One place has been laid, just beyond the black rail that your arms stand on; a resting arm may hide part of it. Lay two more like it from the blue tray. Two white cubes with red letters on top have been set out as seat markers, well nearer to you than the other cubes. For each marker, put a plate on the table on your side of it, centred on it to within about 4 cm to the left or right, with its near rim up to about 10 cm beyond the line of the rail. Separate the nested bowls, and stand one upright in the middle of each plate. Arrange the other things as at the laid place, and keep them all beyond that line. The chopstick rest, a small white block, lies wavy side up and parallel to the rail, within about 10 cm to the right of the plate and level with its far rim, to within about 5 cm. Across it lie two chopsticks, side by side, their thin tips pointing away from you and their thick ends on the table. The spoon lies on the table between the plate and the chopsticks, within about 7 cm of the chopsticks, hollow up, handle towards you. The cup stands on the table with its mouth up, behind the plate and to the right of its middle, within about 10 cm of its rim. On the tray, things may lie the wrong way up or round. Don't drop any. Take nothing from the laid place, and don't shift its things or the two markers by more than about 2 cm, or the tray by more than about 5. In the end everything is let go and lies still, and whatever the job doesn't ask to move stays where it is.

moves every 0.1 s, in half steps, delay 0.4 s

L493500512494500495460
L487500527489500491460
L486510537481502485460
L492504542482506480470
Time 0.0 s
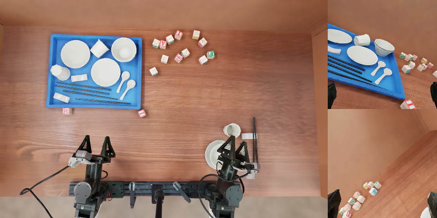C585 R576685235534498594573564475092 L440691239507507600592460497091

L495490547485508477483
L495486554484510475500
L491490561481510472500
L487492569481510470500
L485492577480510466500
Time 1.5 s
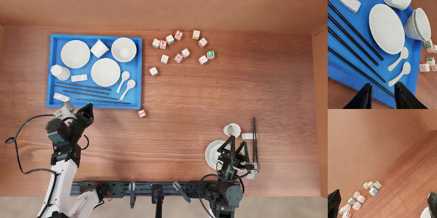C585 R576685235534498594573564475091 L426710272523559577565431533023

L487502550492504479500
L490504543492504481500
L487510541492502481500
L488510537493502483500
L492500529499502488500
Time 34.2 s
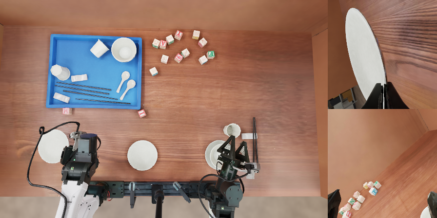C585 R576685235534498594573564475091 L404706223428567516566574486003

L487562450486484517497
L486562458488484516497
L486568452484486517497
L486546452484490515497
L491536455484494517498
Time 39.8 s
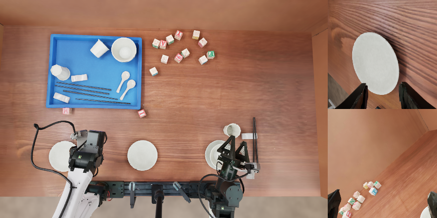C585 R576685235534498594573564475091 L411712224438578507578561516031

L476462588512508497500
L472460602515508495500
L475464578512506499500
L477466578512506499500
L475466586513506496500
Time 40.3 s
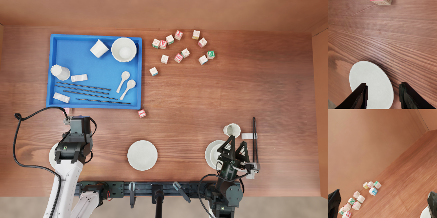C585 R576685235534498594573564475091 L410708239450585513586549514031

L470464603517504495500
L473466579514504498500
L473468579514504498500
L473468587515504495500
L470466603519504492500
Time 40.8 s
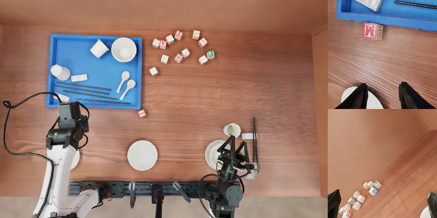C585 R576685235534498594573564475091 L409707255461590520592537515031

L473468579514504498500
L474470581514504498500
L472470589515504495500
L467472601517502493500
L470474575514502498500
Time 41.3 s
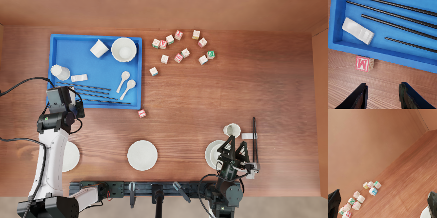C585 R576685235534498594573564475091 L408707270472592526596524516031

L474476574514502498500
L472478583515504495500
L469482599517502493500
L471484573512502497500
L479502563511502495500
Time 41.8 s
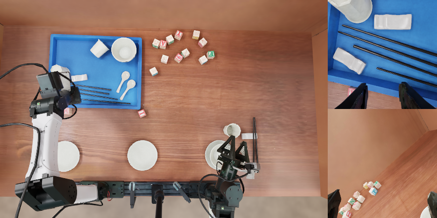C585 R576685235534498594573564475091 L406707284483593533598513517031

L483510557509504495500
L482510551510502497500
L479516535507500504500
L478512525507500508500
L477512515503498510500
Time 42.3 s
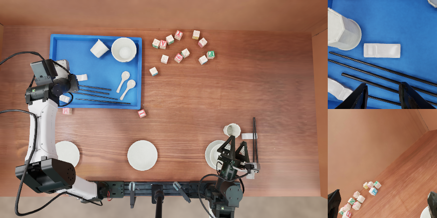C585 R576685235534498594573564475091 L406710298494592539599500515031

L476522505499498511500
L477522500497498511500
L475522501497498511500
L475522501497498511500
L476524503497496511500
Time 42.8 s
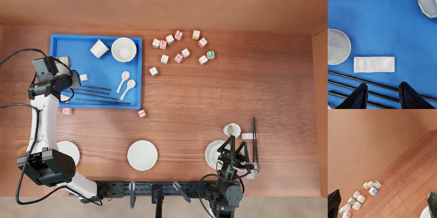C585 R576685235534498594573564475091 L407714303500591542599494513031

L475524501497496511500
L473524502497496511500
L473520502498498513500
L475514501498498513500
L475508499498496513500
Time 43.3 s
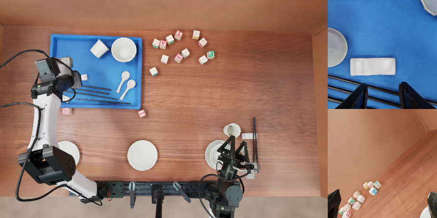C585 R576685235534498594573564475091 L407718303500591542599494513031

L475506499498496513500
L475506499498496513500
L473504500498498513500
L475504499497498511500
L479502500499498511500
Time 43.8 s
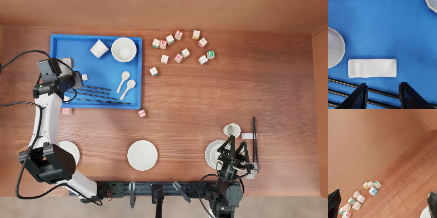C585 R576685235534498594573564475091 L407720304500591542599494513031

L484498501500498508500
L490494503
L496496501
L499494502
L499496502
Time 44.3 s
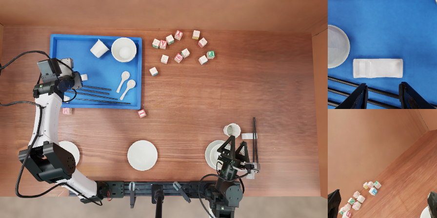C585 R576685235534498594573564475091 L405721303497591541599497514031

L501496502
L501496502
L501496502
L501496502
L501496502
L501496502
L501496502
L498500509502500499540
L498506513502500499540
L496512516502500501534
L495518518502500501516
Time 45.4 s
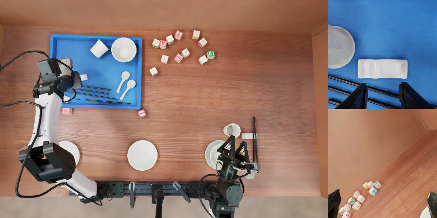C585 R576685235534498594573564475091 L404721303495591541599499514031

L496520516500498500507
L497522511
L499522511
L498520509
L499526504
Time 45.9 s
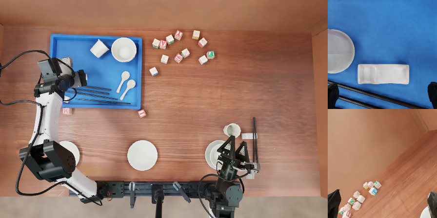C585 R576685235534498594573564475091 L404723305495591542599499514086

L501534498
L504536493493498498500
L504542486491498496500
L504542486491498496500
L504542486493498498500
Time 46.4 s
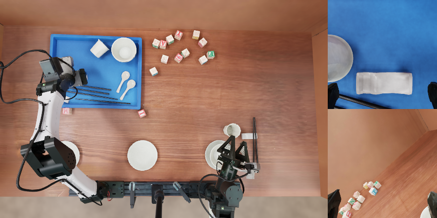C585 R576685235534498594573564475091 L403725307494590544599499514086

L505540488495498497500
L506544484493498498500
L506544484491500496500
L506540484491500496500
L504532486493498498500
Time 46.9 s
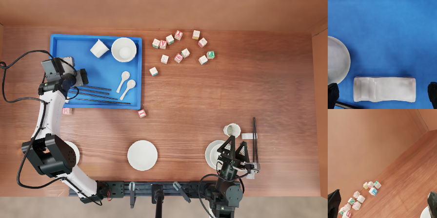C585 R576685235534498594573564475091 L403728308494590544599499514086

L504526486493498498500
L504524486493498498500
L504524486493498498500
L504524486493498498500
L504522486493500498500
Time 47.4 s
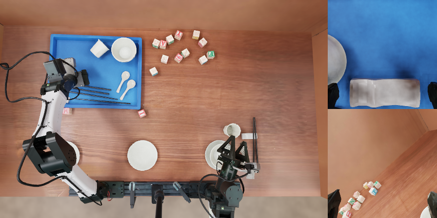C585 R576685235534498594573564475091 L403731308494590543599499514086

L504516491
L503506495
hold
hold
hold
hold
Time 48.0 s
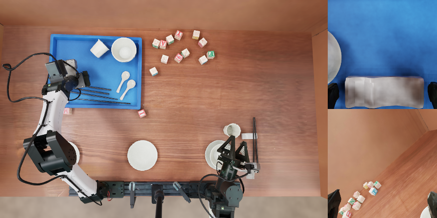C585 R576685235534498594573564475091 L403734306495591541599499514086

L500500500502500499460
L500500500502500499460
L500500500500500500460
L500500500500500500460
L500498500500500500460
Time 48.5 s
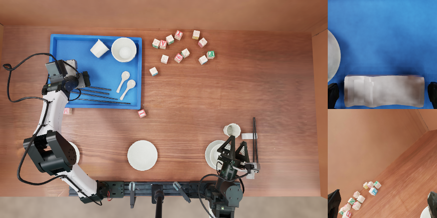C585 R576685235534498594573564475091 L403734306495591541599499514080

L498480507504500501490
L496460516509500502490
L495440520511500503490
L493422527516500504490
L494422523511500503490
L495422518509500502490
L495422518511500503490
L495424520511500503490
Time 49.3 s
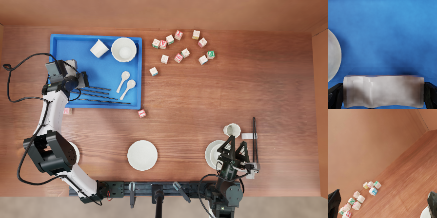C585 R576685235534498594573564475091 L403734306495591540599499514074

L495424518511500503490
L495422524516500504490
L492422529518500505490
L492422529518500505490
L492424529518500505490
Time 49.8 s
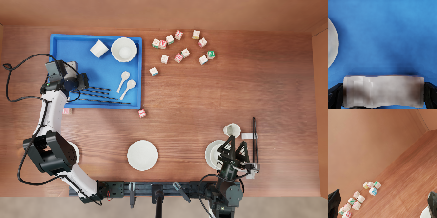C585 R576685235534498594573564475091 L404734303496594534599499514074

L493424531518500505490
L492424529518500505490
L492430529516500504490
L495454520511500503490
L498484509
L502508499
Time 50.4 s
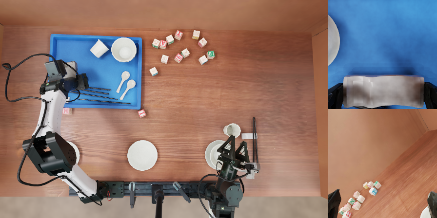C585 R576685235534498594573564475091 L404732303496594535599499514074

L501512498
L501512498
L501512498
L501510498
L501510498
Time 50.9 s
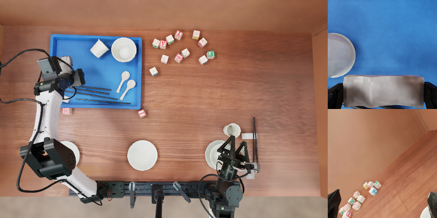C585 R576685235534498594573564475091 L403723306494591542599499515074

L501510498
L501510498
L501510498
L499510498
L512516471495502497490
L525522445491504496490
L526518440491504496490
L527488442
L531466441507506502490
L539464426506508500490
L531472449504508501490
L534482446502508499490
L538488437502510499490
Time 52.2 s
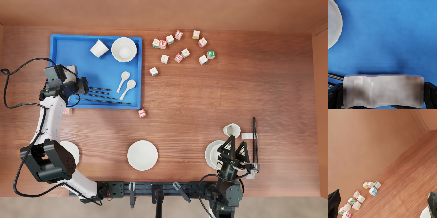C585 R576685235534498594573564475091 L406730296496593536599499515074

L543488419502510499490
L534482444504510501490
L534484444504510501490
L537490435502512499490
L542494417500512500490
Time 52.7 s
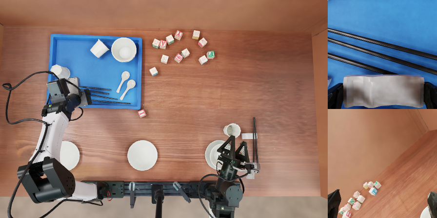C585 R576685235534498594573564475091 L410727282496593536599499514074

L534490444502512499490
L534490446504512499490
L537496435502512499490
L544498416501512498490
L535496442502512499490
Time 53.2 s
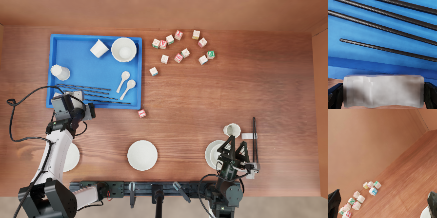C585 R576685235534498594573564475091 L415726269497593537599499511074

L534500444502510499490
L537506433501512498490
L540510415499512498490
L533504440501510498490
L533510442499512498490
